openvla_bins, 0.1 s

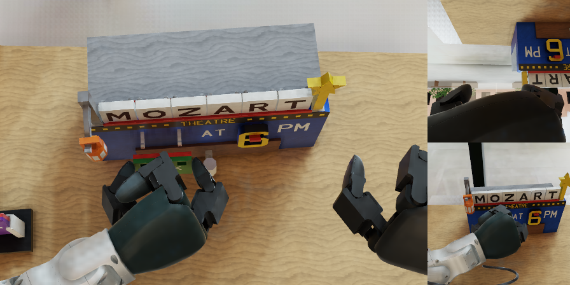R 175 23 658, -7 -61 79, -100 7 -3, 70, tips -30 36 126, -32 116 125, -58 39 54. L -52 30 733, -6 -67 74, 100 -6 3, 60, tips 17 43 128, 18 110 127, 46 35 50. Camera 880, 0 -31 -95

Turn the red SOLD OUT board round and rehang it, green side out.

128 128 128 128 128 128 201 128 128 128 128 128 128 128 128 128 127 126 128 131 129 128 140 128 128 128 128 128 128 128 128 128
